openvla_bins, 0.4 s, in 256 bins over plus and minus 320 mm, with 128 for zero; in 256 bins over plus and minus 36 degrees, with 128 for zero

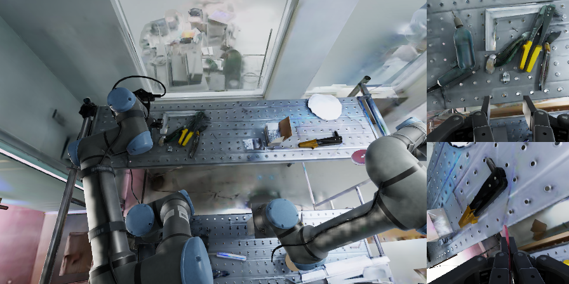R 774 51 1040, -57 3 82, 63 66 41, 4. L -264 -64 911, 2 19 98, 100 4 -2, 42. Camera 1531, 0 -46 -89

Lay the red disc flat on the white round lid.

136 86 157 123 151 152 1 128 128 128 128 128 128 122
